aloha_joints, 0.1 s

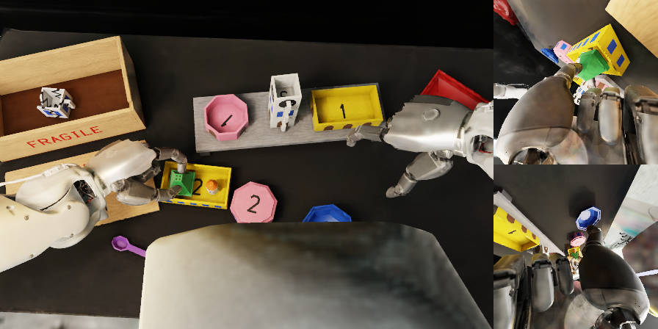R joints 121 -62 -44 107 -99 4 18, 385 -169 149, -12 17 -98, -82 -57 0, 89, tips -68 -38 200, -69 -145 201, -28 -75 100, -8 -78 93, 10 -86 82. L joints 87 -69 -35 104 -77 -25 11, 360 173 64, -4 -64 -77, 100 -6 -1, 22, tips -45 80 194, -45 112 195, -26 77 97, -6 79 93, 13 86 84. Camera 175 37 783, 30 2 -96, 6 -100 0
[1.524, -1.206, -0.616, 1.807, -1.336, -0.437, 0.186, 0.21, -0.045, 0.080, 0.194, -0.045, 0.112, 0.195, -0.026, 0.077, 0.097, -0.006, 0.079, 0.093, 0.013, 0.086, 0.084, 2.104, -1.082, -0.763, 1.862, -1.728, 0.063, 0.318, 0.94, -0.068, -0.038, 0.200, -0.069, -0.145, 0.201, -0.028, -0.075, 0.100, -0.008, -0.078, 0.093, 0.010, -0.086, 0.082]

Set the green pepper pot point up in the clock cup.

[1.595, -1.274, -0.599, 1.894, -1.348, -0.359, 0.147, 0.00, -0.045, 0.080, 0.194, -0.045, 0.112, 0.195, -0.026, 0.077, 0.097, -0.006, 0.079, 0.093, 0.013, 0.086, 0.084, 2.039, -1.025, -0.749, 1.862, -1.674, 0.016, 0.266, 0.97, -0.068, -0.039, 0.201, -0.069, -0.144, 0.201, -0.028, -0.075, 0.100, -0.008, -0.078, 0.093, 0.010, -0.086, 0.082]
